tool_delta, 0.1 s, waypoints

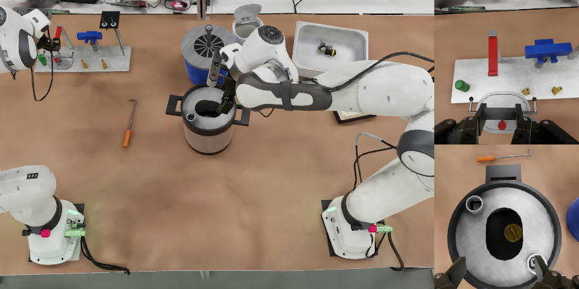R 31 984 624, -34 94 5, 15 0 99, 87. L -615 1047 897, 1 89 46, 100 1 -3, 41. Camera 1250, 2 91 42, 100 -2 0

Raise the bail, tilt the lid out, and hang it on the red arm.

R500500500500500500501 L504485519502499495460
